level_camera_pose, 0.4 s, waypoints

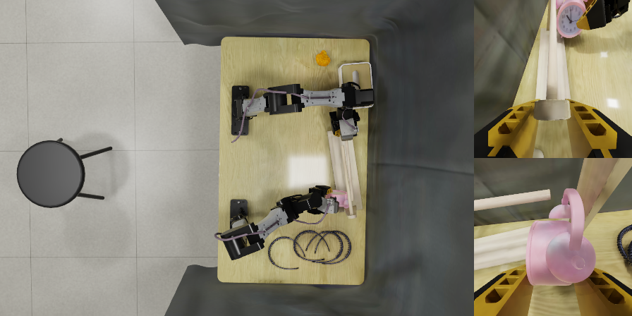R 323 1948 -224, 79 61 7, -2 13 -99, 47. L 372 1918 29, 11 67 -73, -99 1 -14, 33. Camera 2028, -2 100 -3, 100 2 0
R581987194579561507498513401047 L593979257511567427401501486033

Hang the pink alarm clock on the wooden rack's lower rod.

R581987194579561507499513401030 L593980257511566426401501487020
